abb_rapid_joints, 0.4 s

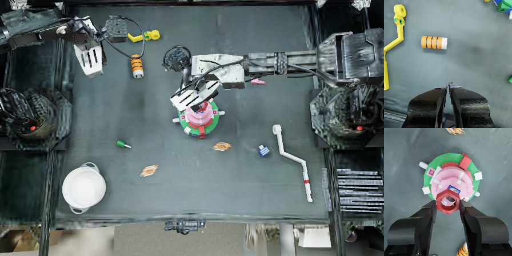R joints -4 20 -7 1 77 50, 18 -27 135, -1 -2 -100, -61 79 -2, 31. L joints 29 -23 37 -2 65 14, 126 242 174, 6 -19 -98, -96 -27 -1, 0. Camera -264 -1 990, 24 0 -97, -1 -100 0
T_ROB_R: MoveAbsJ [-3.7,19.9,-6.8,0.5,77.1,49.6], vmax, fine, tool0;
T_ROB_R: g_MoveTo 31.3;
T_ROB_L: MoveAbsJ [29.2,-23.3,37.1,-2.4,64.5,14.4], vmax, fine, tool0;
T_ROB_L: g_MoveTo 0.0;

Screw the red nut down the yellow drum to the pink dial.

T_ROB_R: MoveAbsJ [-3.4,20.1,-7.7,1.0,76.6,48.9], vmax, fine, tool0;
T_ROB_R: g_MoveTo 0.0;
